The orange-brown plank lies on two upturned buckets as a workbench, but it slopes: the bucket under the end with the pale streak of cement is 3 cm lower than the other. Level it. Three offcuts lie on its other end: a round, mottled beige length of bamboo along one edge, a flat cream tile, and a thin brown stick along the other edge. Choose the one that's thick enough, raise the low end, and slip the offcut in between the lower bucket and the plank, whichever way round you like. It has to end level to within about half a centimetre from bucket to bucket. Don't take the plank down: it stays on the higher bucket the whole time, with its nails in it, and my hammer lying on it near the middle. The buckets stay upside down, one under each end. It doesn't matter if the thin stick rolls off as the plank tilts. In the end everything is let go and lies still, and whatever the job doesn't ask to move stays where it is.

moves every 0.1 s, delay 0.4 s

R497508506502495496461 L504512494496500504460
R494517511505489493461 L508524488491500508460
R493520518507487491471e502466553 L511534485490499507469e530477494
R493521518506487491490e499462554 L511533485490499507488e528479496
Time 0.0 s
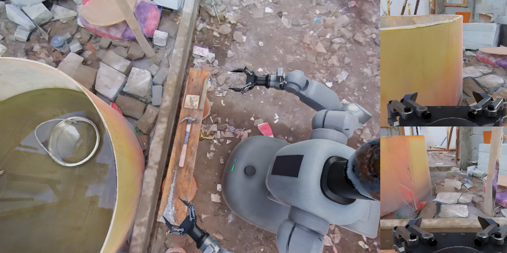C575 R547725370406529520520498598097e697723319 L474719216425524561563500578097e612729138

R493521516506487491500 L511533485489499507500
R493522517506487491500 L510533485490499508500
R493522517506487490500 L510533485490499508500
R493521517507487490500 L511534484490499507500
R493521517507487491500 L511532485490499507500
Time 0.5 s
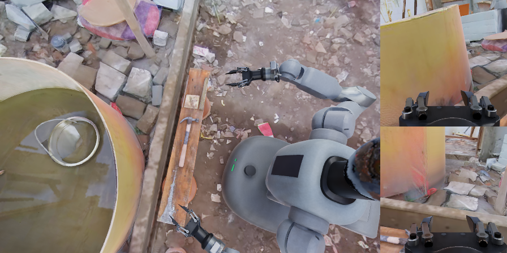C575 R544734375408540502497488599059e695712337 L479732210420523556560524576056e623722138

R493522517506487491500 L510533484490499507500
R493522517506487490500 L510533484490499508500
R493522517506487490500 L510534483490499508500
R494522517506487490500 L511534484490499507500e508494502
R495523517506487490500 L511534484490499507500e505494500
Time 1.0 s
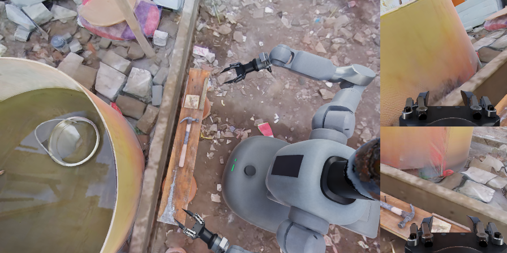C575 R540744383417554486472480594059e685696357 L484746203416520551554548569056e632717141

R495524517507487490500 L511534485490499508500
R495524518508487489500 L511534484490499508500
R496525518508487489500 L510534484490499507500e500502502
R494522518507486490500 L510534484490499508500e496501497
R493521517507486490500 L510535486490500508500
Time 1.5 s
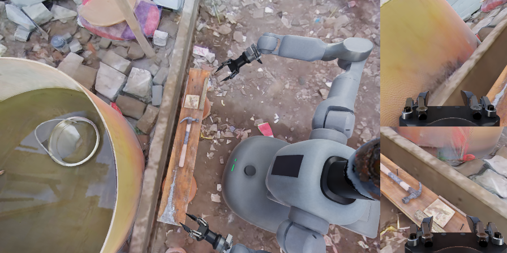C575 R536754390429566474448477582059e665674373 L489761195413515547543569558056e636716143

R490518518507487491500 L510537486490499507500
R489517517507487491500 L508535487490498508500e491509499
R490518518507487491500 L507536489490499508500e485508494
R489518517506487492500 L507539492489500507500
R489518516506487492500 L506539492490499508500
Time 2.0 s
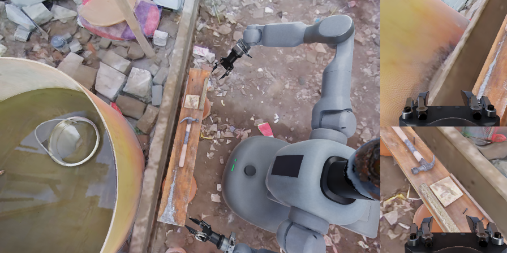C575 R534766397449580468427480565059e635655379 L494777188410510543530585543056e636719145

R489518517507487492500 L505538493490499508500e482518504
R487517516507487492500 L504540493490498507500e479517501
R490510510504492496500 L502526497494499504500
R490508509503493497500 L502523499495500503500
R494510511503492495500 L501522498493500505500
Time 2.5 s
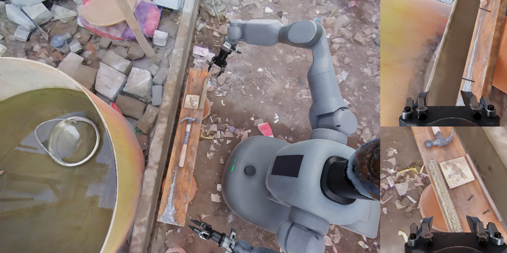C575 R531776405471590467411487543059e610659378 L497793185409502541514595527056e630726147

R492511509504492495500e477525492 L501525498493499504500
R491504506503496498500e489515496 L501516498496499502500e489506499
R492503504502497499500 L501512500498500502500e489504497
R496505505502496498500 L501512500497501502500
R496507504502495498500 L501513500496500502500
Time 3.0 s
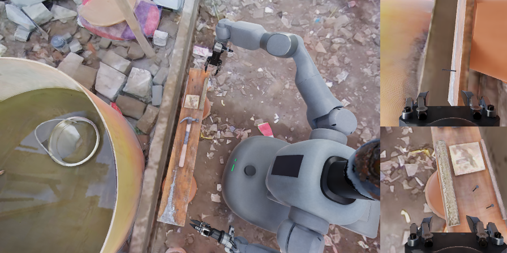C575 R528782410485594470404494528059e596668374 L498805184408499540505599514056e623733149

R495504503501497498500 L500511499497500502500
R495503503501497498500 L500510501498500502500
R495503503502497499500 L501510501498500501500
R495504503502497499500 L501509500498499501500
R498504503501497498500 L500508500498499501500
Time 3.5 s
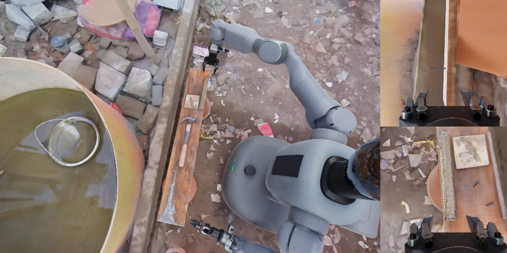C575 R527785412490595472403497523059e589676371 L498810183408497540501600510056e618736150

R497502501 L501506501e493501497
R495499501e499501499 L501502500e495499495
R497499500
Re502497502
Re502496502
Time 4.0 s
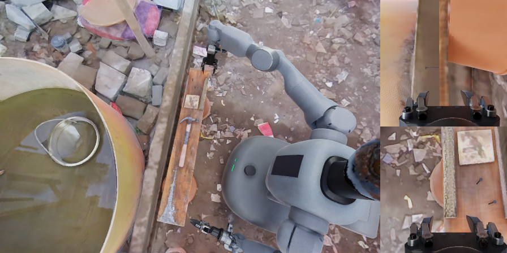C575 R526787413494596473402499518059e585682368 L498814184408496539499600507056e616738152

Re502495502
Re502495502
Re502495502
R500507497e502499501 L489499505
R499515494e501503500 L478498509499501500500
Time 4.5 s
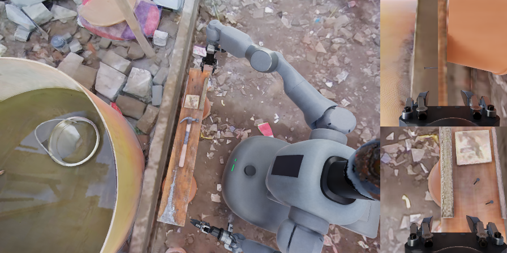C575 R525786413494596473402498518059e584684368 L498814184408496539499600506056e615739151

R500519492 L471496513
R499519492 L472497512
R500511495 L484499508
R499510496 L486499506
R499510497 L485501506
R499512496 L482499507
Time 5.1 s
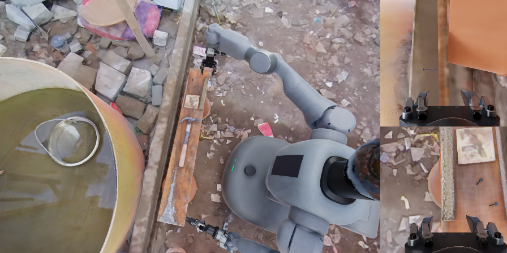C575 R525793411494596473402499518059e584687367 L489813188408497540499600506056e611740151

R498506497 L490501503
R498504498 L492502502
R498505498 L492502503
R498506497 L491500504
R497505496 L492501503
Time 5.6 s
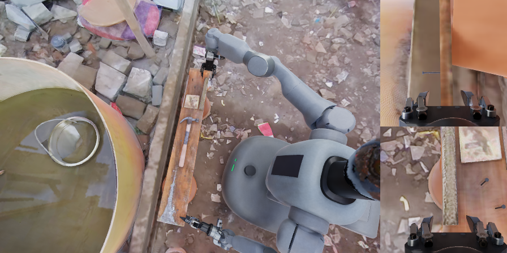C575 R525798410494596474402499518059e583690366 L482812191408496540498600506056e607743153

R497504497 L492501502
R499505498 L493501502
R499505497 L493501502
R498502498 L495501501
R499501498 L498501500
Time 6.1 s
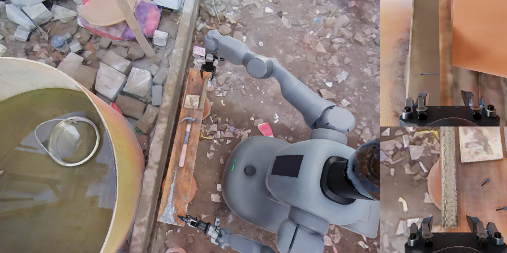C575 R525800409494596474402499518059e583692365 L478813192408496540499600506056e605744154

hold
hold
hold
hold
hold
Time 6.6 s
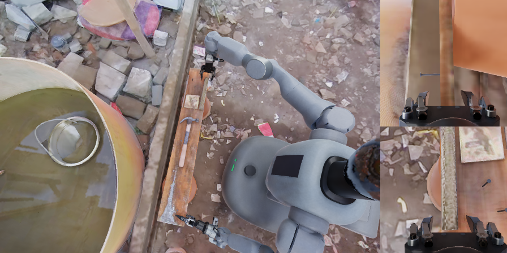C575 R525801408494596473402499518059e583693365 L476813193408496540499600506056e603745154

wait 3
R500500501500500501460 L500500500500500500460
R500500501500500501460 L500500500500500500460
R501500500500500500460 L500500500500500500460
R500500499500500500471 L500500500500500500473
R500500499499500500473e498505497 L500500500500500501482
R500500499499500500473e498506497 L500500500500500501482
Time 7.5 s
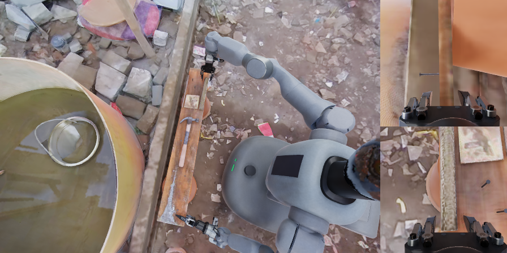C575 R525801408493596473402498518029e583693365 L476813193408497540499600506027e603745154

R498501500500499500473 L500500500500500500482
R498488496
R498477493e515451520
R505469486
R509473478499501499490
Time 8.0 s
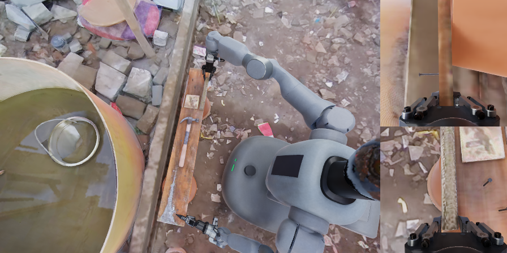C575 R526801409494596473402499518028e584689366 L476813193408496540498600506019e603745155

R508480468
R508488463498501500490
R508496459
R507500459498501500490
R505502458498501499490e516487505
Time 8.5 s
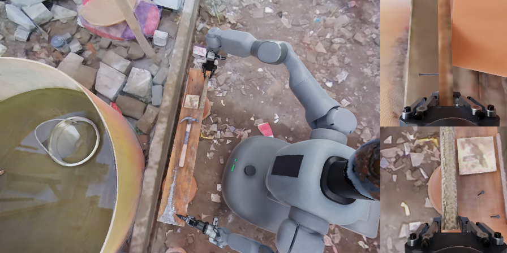C575 R525788403492596475402497519028e591671372 L476813193408496540499600506019e603745155

R505503459499502499490e515490504
R501501459
R503500459498501501490
R504502460 L500499500
R505503460499501500490 L500498500
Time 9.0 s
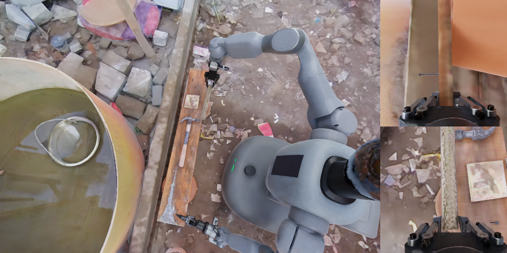C575 R528788384492596474403498523028e599659375 L476813193408496540499600506019e603745155

R504502460499501500490 L500497500
R504501460499501500490 L500495500
R504502460499502500490 L500492500499500501490
R503501459 L499490500
R503501459498501500490 L498488500499500502490
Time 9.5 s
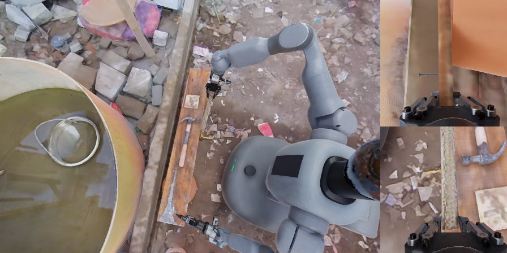C575 R529788365490596474403497526028e603655376 L477813193408497540499600506019e604745154

R502500459498502500490 L497486500498500502490
R502500458 L497485500
R502500458499501500490 L497483501498500502490
R501501458 L497483501
R502502458498501500490 L497482501499500502490
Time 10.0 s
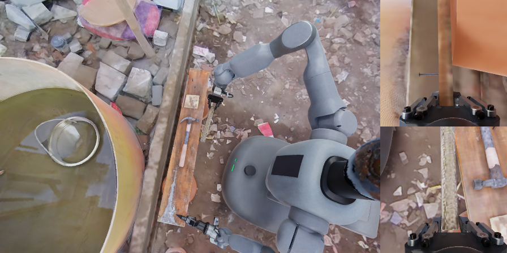C575 R532790348489596474405497530028e603653375 L477811193408498540499600504019e606743153

R502503458e493508499 L497481501499501502490e503492489
R502504459499502500490 L497479501499501502490e503491488
R500504458 L497480501498500502490
R500504457498501500490 L497481501
R499505458 L496481501
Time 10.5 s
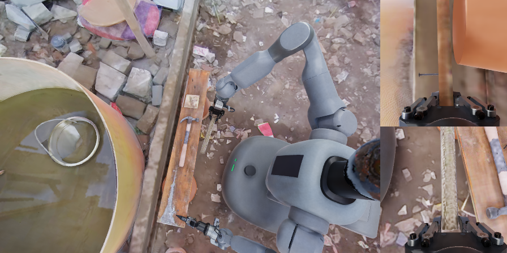C575 R533791330488596474406497533028e600654374 L477806193408499540499600500019e609740150

R499506459499501500490 L496481501499500503490
R499507459499502500490 L496482501
R499508459 L496483501
R498509460498501500490e471506485 L496486501
R497509460498502500490e468504483 L496488501
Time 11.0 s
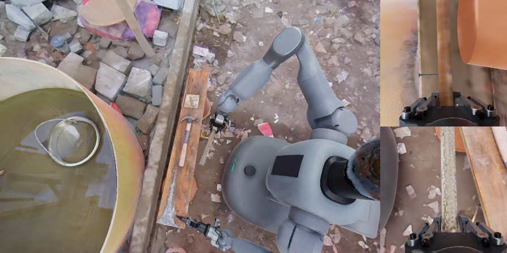C575 R533794311486596474407497537028e593659372 L478801193408501540499600497019e611737147

R499511461 L495489501
R499512461500501499490 L495490501
R496512461 L496490501
R495512461499501500490e469509476 L496490501
R494513462498502500490e467506473 L496490501
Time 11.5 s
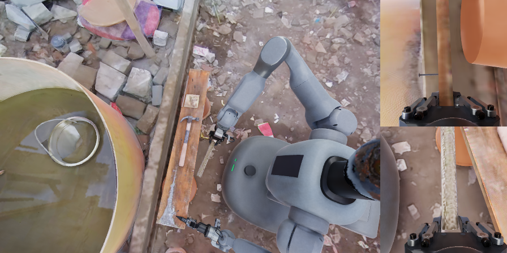C575 R532799293485595473409497541028e581664366 L478799193408501540499600497019e612736146

R495514464499501500490 L496490501
R499509478 L496490501
R498506479500501500490 L497492501
R495507478e482504480 L498495501
R498508474499501500490e480504478 L498496501
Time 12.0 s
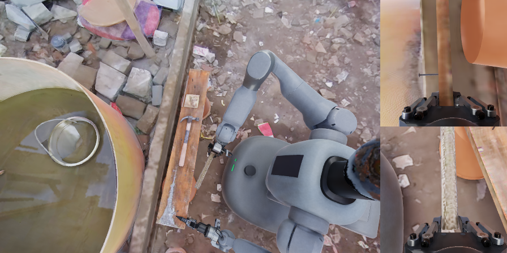C575 R530806276484595473411497545028e569670356 L477798193408500540499600497019e612736146

R498505485 L498497500
R500505488 L499498500
R499505488
R498504486
R498503488499501499490
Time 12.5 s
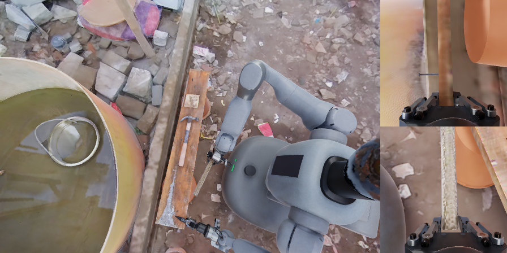C575 R529809267483595473411497546028e562674349 L477797193408499540498600497019e612736146

R498502490
R498502491e493500491
R498502490e493500490
R499503491
R499502494500501500490
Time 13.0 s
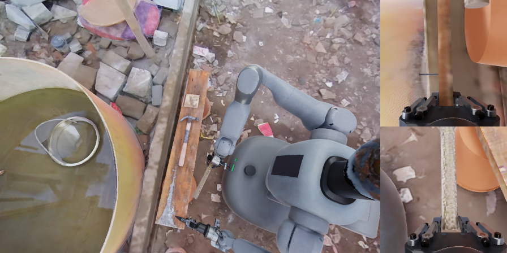C575 R528811263484595473412498547028e560676346 L477797193408499540497600497019e612736146

R500501496
R500500496
R501500496
R501500497
R500499498
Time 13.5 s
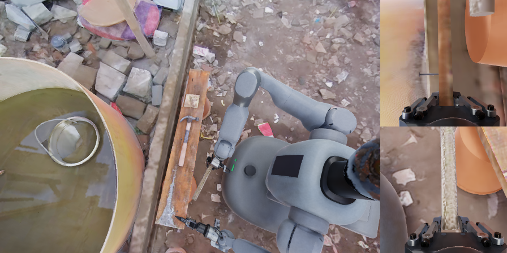C575 R528812261483595474412497548028e558677343 L477797193408499540497600497019e612736146

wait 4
R493500493499506500490
R485500489499513500490
R481499485500515501490
R481498485500515501490
R482498483499515500490e491508484
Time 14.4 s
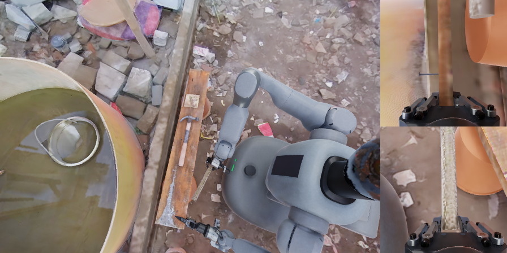C575 R527812260482595474414498551028e558679342 L477797193408499540497600497019e612736146

R481499485499515500490e490506482
R479499485500514501490
R480499485500515501490
R480498484499515501490
R480498484499515500490
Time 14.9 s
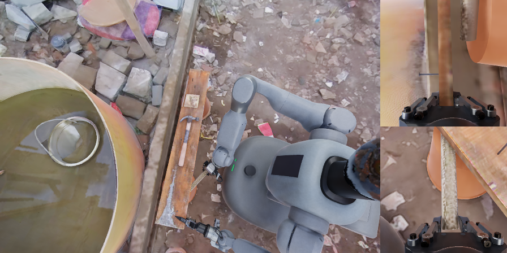C575 R520812254476595479430498571028e556685339 L477797193408499540497600497019e612736146

R480499485500515500490e493511480
R480499484500515501490
R488503489500509501490 L500503500
R496507494499503500490 L500506500
R497507500 L500512499501500499490
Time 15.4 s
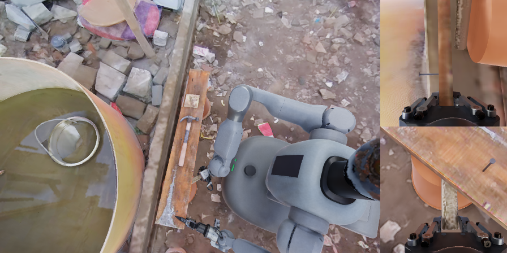C575 R510812247471595488455498589028e554692331 L477797193408499540497600497019e612737146

R498506501 L502517499
R499503500 L502513499
L503513499501500499490
L502513499
L503514499
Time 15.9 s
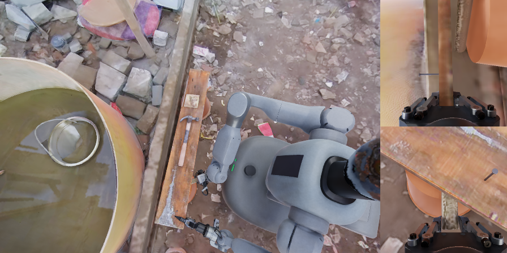C575 R507814244470595490462498592028e554699327 L476799193408498540497600499019e610738147

L503510499
L503511500500500499490
L502512500
L503512499501500498490
L503510499
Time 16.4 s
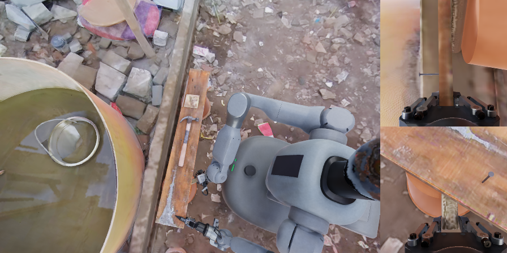C575 R507814244470595490462498592028e554699327 L476802193408497540497600500019e608740149

L503509500
L503508500
L503507499
L503507499
L503507500
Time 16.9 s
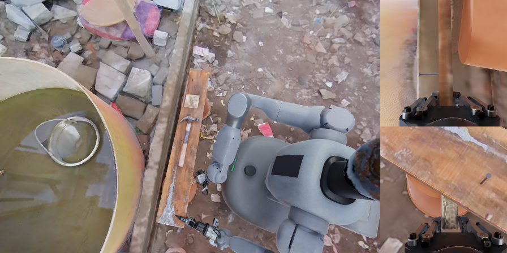C575 R507815244470595490462498592028e554699327 L476805193409497540497600502019e607741150

L503507500
L503507499
L503507499
L503506499
L503506499
L503506500
L503506500
L503506499
L503506499
L503506500
L503506499
L503506499
L503506499
L503506499
L503506500
L503506500
L503506500
R500500500500500500515 L502506499500500499540
R500500500500500500515 L502506499500500499540
R500500500499500500513 L502504500499500499539
R502503501 L502504501499500499520
R502503502 L502504501499500499507
R502503502 L502504500
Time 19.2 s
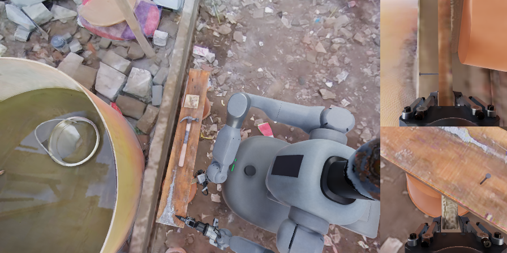C575 R507814243469595490461497592038e554699327 L476805192408496540497600502043e607741150

R502503502 L502504500
R502503501 L502504501
R502502501 L503505500
R505494502 L513504496
R509487504 L524504491
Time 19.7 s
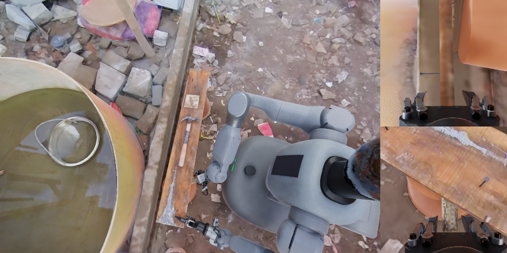C575 R507814243469595489461498592042e554698328 L476805192408496540497600502062e608740150

R513478505e497478508 L531505487
R515474505e497474510 L532504486
R515475506 L531503487
R515480505 L527503489
R511483504 L521503492
R506490502 L512503496
R505492501 L511503496
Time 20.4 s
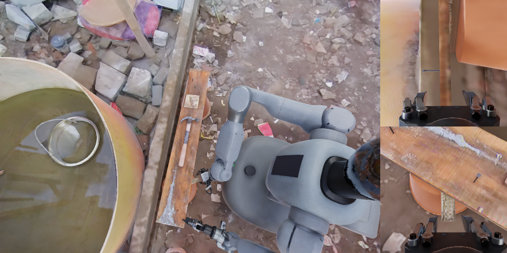C575 R511805246469594489461498592042e554692331 L488805188408496540497600502062e613737148

R506492502 L512502496
R506492502 L512503495
R505493502 L510503497
R504494502 L509502497
R504494502 L509503497
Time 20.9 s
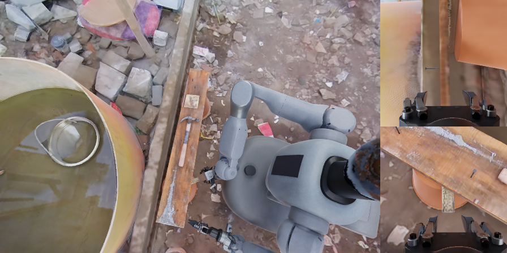C575 R516798247469594489461498592042e555687335 L497805184408496540497600502062e618733146

R504494502 L509503497
R503494501 L508503497
R502497501 L506504498
L503503499
L502503499
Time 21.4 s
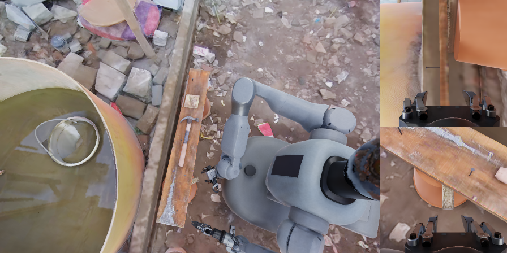C575 R518795248469594489461498592042e555685337 L500805183408496540497600502062e620732146

L502504499
L502504500
L502504500
L502503500
L502503500
L502503500
L502503499
L502503499
L502503500
L502503500
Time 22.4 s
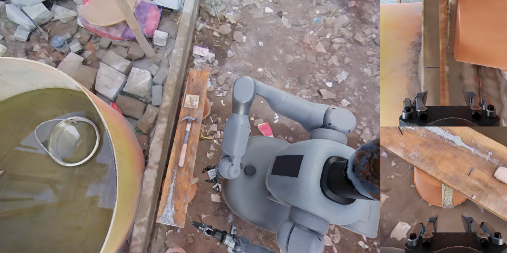C575 R518794248469595489461498592042e555685338 L501805182408496540497600502062e621731146

L502503500
L502503500
L502503499
L501502499
hold
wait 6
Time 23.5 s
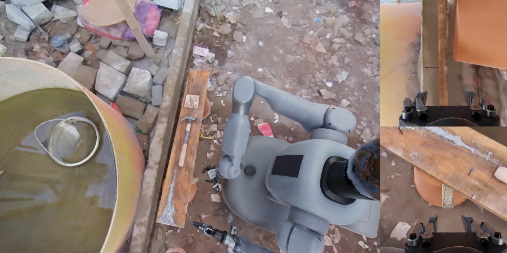C575 R518794248469595489461498592042e555685338 L502806182408497540497600501062e621731146

hold
hold
hold
hold
hold
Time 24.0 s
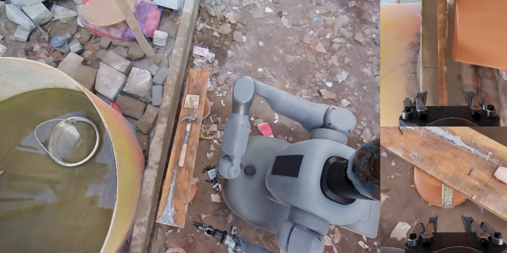C575 R518794248469595489461498592042e555685338 L502806182408497540498600501062e621731146

hold
hold
hold
hold
hold
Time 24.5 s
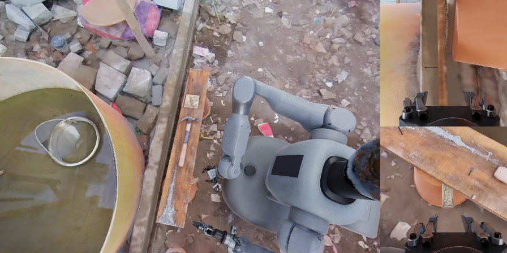C575 R518794248469595489461498592042e555685338 L502806182408497540498600501062e621731146

done
